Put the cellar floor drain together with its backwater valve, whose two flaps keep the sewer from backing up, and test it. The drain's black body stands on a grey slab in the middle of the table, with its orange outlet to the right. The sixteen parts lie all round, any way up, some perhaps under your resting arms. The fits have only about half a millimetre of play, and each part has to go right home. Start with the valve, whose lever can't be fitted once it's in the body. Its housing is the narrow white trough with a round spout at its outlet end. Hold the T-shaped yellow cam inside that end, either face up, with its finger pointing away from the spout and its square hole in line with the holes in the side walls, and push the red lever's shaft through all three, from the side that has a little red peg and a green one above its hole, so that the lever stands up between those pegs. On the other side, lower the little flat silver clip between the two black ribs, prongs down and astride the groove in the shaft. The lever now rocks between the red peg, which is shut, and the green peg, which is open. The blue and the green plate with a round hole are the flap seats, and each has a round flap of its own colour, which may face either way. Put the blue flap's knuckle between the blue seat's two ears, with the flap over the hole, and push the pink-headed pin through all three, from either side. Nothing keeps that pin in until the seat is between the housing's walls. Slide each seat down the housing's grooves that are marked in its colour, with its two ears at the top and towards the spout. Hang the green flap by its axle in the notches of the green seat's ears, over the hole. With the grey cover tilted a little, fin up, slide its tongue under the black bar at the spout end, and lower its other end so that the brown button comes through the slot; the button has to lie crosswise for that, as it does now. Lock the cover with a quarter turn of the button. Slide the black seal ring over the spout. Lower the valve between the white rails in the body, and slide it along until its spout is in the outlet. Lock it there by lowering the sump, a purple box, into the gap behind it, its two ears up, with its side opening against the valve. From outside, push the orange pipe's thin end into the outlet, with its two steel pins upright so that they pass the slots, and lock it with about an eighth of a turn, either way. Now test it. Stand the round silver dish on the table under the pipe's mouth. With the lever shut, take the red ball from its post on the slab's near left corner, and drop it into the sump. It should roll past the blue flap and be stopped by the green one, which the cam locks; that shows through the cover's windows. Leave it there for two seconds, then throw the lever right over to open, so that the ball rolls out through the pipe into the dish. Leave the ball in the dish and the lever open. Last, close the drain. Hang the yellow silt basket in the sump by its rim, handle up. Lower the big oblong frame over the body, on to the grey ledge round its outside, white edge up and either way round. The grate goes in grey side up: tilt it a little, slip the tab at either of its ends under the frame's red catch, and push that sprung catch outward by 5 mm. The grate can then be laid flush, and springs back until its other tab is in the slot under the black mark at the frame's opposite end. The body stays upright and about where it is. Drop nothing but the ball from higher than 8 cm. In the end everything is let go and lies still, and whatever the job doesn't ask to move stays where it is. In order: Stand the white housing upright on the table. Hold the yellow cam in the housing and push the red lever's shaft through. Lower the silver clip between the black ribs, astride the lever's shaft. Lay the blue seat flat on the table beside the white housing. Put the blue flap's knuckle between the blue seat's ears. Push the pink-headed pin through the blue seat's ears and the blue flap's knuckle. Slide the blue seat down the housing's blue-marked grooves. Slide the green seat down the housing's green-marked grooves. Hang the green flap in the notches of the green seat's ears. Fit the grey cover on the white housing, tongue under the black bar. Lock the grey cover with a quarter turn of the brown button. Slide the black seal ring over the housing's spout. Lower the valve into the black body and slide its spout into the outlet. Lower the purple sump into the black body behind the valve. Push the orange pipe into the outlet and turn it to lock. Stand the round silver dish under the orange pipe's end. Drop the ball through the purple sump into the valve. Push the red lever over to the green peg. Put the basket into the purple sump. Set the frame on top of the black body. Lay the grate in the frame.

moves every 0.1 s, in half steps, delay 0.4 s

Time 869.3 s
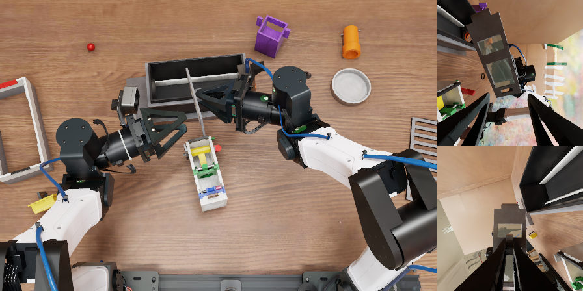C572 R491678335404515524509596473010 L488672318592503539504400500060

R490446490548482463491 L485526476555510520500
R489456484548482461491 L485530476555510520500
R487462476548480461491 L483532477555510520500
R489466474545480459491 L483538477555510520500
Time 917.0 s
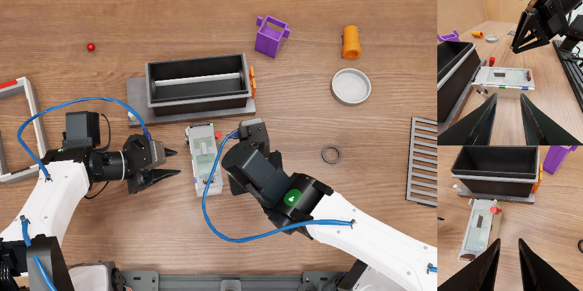C572 R516694309477578559596507528029 L483694303587547517520497402037

R546500498510478500500 L506482509501496528500
R544500496510476500500 L506484509503494528500
R553502498513476502500 L511484504501496530500
R569506498515476503500 L516478501502498532500
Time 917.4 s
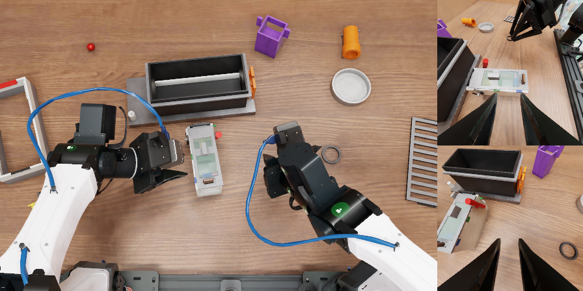C572 R532696310471572563593507535029 L487692301577562512518496402037

R540502495513476502500 L508478509505496526500
R535502493514472501500 L508482509505496526500
R546502498517472503500 L509482506503496530500
R565506498519472503500 L517480503504498532500
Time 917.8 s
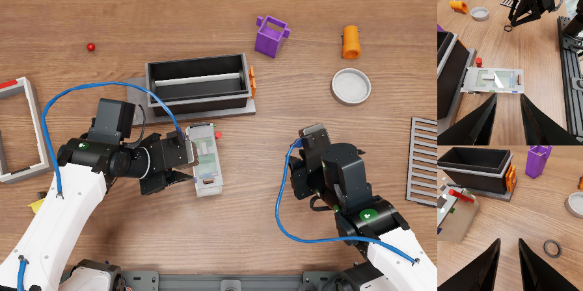C572 R544698310467569564591507540029 L489691299568573509518496402037

R536502495516472501500 L510484510505496526500
R531504492519468503500 L506492511503496526500
R542510494519468505500 L507494507499496529500
R554510496521470504500 L513492506501498530500
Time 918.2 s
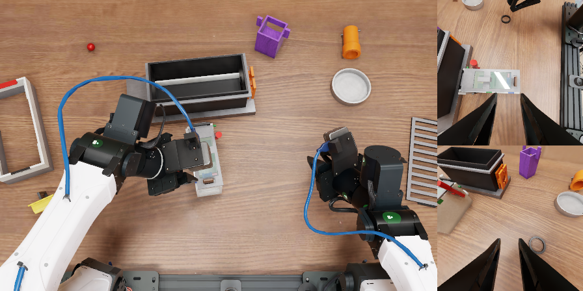C572 R554700310463566565589506544029 L491690298559580508518496402037

R536502497521470502500 L510490510505498526500
R527490505529468501500 L506490511504496524500
R527484515533470500500 L504490511504496524500
R528488517531472500500 L506492511504498522500
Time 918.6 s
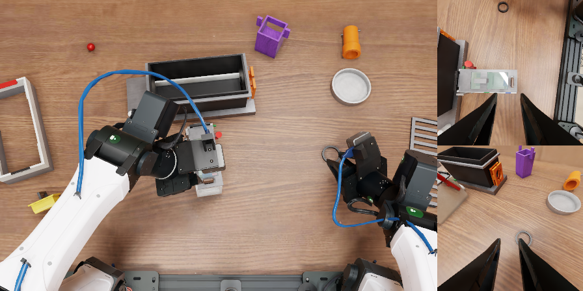C572 R566705310456562565586508551029 L494689296546589505517496402037

R523488514528476499500 L506492511504498520500
R521486516528480497500 L506492511505498517500
R521484516524484498500 L506490511506498513500
R519484515520486498500 L504490511506500511500
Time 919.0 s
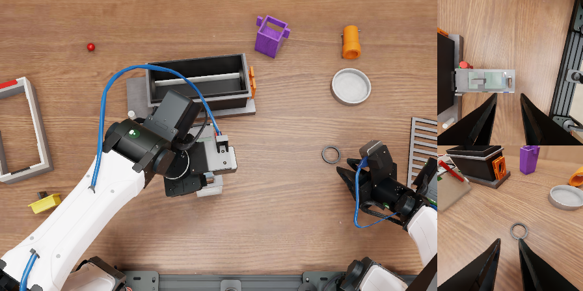C572 R571709308447558562580509559029 L495689295537593503517497402037

R515482516518490497500 L508490509502500522500
R513480514516494497500 L511494506500502535500
R511480514512496498500 L512494510503502530500
R511482514508498499500 L505496515506500533500
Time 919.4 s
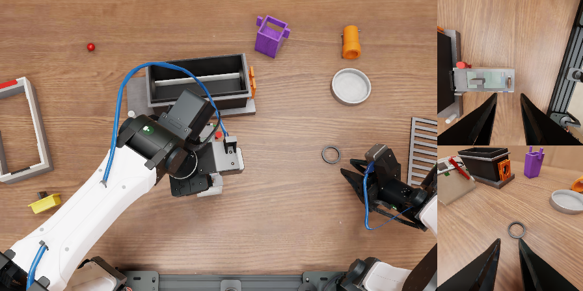C572 R574711308441552561574506567029 L496689295529596502517497402037

R511482514508500499500 L501494514505500540500
R510484512506500499500 L503494516505500530500
R508486509 L502496520509498517500
R505490507 L499492518510498508500
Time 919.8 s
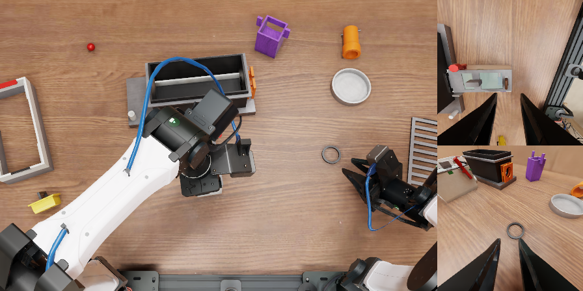C572 R574711308439550561572503570029 L498689294517599498516496401037

R503496504 L501490514509500504500
L502490512507502505500
L502492510507502503500
L504494509505502503500
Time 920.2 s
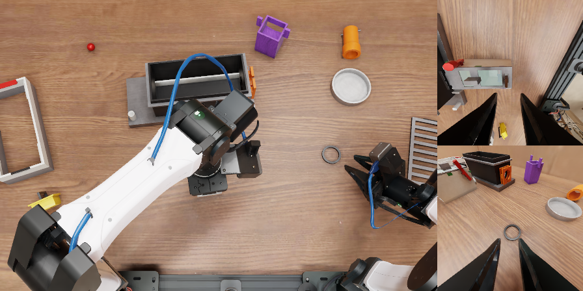C572 R575709310439549562571500570029 L497690294501600496516496401037

L501498506
L503498504
hold
hold
